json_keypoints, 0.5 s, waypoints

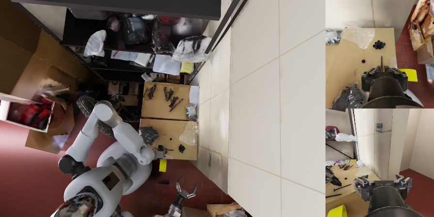R 420 -342 179, 92 27 -29, 28 -96 0, 102. L 421 -111 79, 34 -31 -89, -67 -74 0, 13. Camera 497 26 1415, 8 9 -99, 75 -66 0
{"right": {"points": [310.0, -373.6, 213.4, 403.6, -283.2, 179.1, 437.3, -400.3, 178.8]}, "left": {"points": [380.4, -73.5, 185.9, 409.8, -122.8, 79.2, 431.9, -98.3, 79.1]}}

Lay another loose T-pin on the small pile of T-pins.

{"left": {"points": [381.1, -72.8, 165.3, 410.1, -122.5, 58.7, 432.5, -98.1, 58.5]}}
